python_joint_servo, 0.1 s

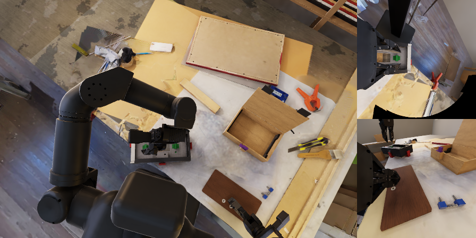R joints 122 -47 -71 -137 -125 28 14, 147 -309 28, 41 59 -70, -42 -56 -72, 0. L joints 63 170 55 -104 5 -77 -71, 232 142 112, -19 47 -86, 92 40 2, 40. Camera 158 -38 957, 27 9 -96, 36 -93 1
right.servo_j([2.132, -0.828, -1.241, -2.397, -2.181, 0.485, 0.250])
right.gripper.move(0.000)
left.servo_j([1.100, 2.964, 0.958, -1.807, 0.082, -1.347, -1.239])
left.gripper.move(0.040)

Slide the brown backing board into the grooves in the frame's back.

right.servo_j([2.131, -0.847, -1.292, -2.380, -2.229, 0.511, 0.231])
